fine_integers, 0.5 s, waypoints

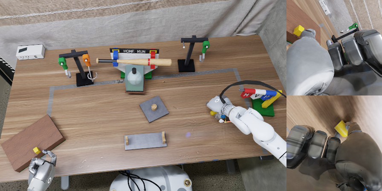R 513 -341 16, 6 -34 -94, -99 -17 -1, 22, tips -48 -144 238, -45 -174 238, -21 -138 141, 0 -139 138, 20 -145 131. L 371 458 137, 84 51 -16, 53 -83 15, 37, tips -54 137 236, -52 183 236, -21 140 139, 0 142 135, 20 148 127. Camera 115 69 1030, 47 -6 -88, -13 -99 0
51251,-34116,1629,22109,-18665,3975,2164,-4788,-14411,23801,-4514,-17367,23790,-2061,-13773,14087,31,-13908,13788,2004,-14501,13069,37144,45816,13736,-20868,-7616,-18499,3735,-5387,13738,23588,-5174,18335,23601,-2054,13988,13947,25,14174,13546,1951,14776,12713

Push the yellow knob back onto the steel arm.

51133,-34131,5571,22159,-18634,3920,0,-4788,-14411,23801,-4507,-17346,23784,-2061,-13774,14087,32,-13906,13790,2004,-14502,13069,37192,45790,13740,-20800,-7677,-18507,3957,-5380,13769,23582,-5157,18291,23593,-2057,13995,13939,25,14174,13545,1951,14777,12712
